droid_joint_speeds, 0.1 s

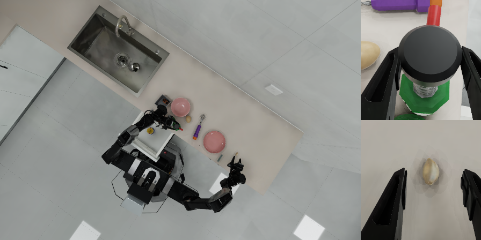R joints -27 125 -50 -40 29 -20, 453 -498 54, 87 7 -49, 8 -100 1, 38. L joints -24 138 -114 25 -52 43, 441 17 140, 6 -89 -46, -100 -7 1, 42. Camera 422 -28 1478, 5 3 -100, 49 -87 0

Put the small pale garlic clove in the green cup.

[0.00, 0.00, -0.01, 0.00, 0.00, 0.00, 0.58, -0.01, -0.01, 0.02, -0.02, 0.00, -0.01, 1.00]
